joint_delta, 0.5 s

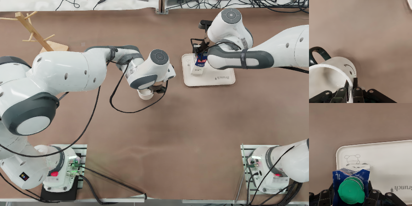R joints 23 14 7 -122 -9 148 40, 536 -212 169, 18 8 -98, -4 -100 -9, 53. L joints -42 24 -13 -114 12 134 -41, 353 50 101, 3 9 -100, -37 -92 -10, 6. Camera -38 29 1052, 32 1 -95, 0 -100 -1

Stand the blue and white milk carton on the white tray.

R500500500500500500500460 L499546507527500530488494
